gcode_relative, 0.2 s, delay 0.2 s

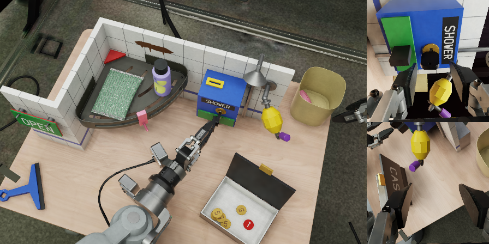R 537 -123 264, -3 56 -83, 81 -47 -35, 59. L 470 143 140, 94 -33 0, 0 1 100, 39. Camera 83 78 994, 41 14 -90, 32 -95 0

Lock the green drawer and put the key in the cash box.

T1 G91 G1 X0.0 Y0.0 Z0.0 A0.0 B0.0 C0.0 S59.8
T2 G91 G1 X9.5 Y-3.4 Z-0.9 A0.0 B0.0 C0.0 S39.9
